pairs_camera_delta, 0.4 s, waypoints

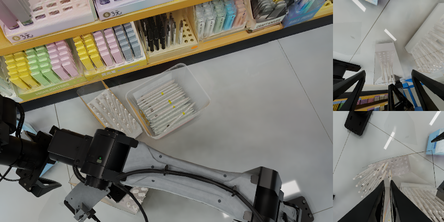R -127 168 605, -18 48 86, -75 -63 19, 14. L -241 127 625, 41 35 84, 44 -89 15, 98. Camera 792, 0 -31 -95

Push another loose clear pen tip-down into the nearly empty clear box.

R: position x=+30 y=-6 z=-38 rotation rx=+0.5 ry=-1.9 rz=+0.5 grip=-1 | L: position x=-8 y=-9 z=-22 rotation rx=+6.2 ry=-0.2 rz=+1.2 grip=+1
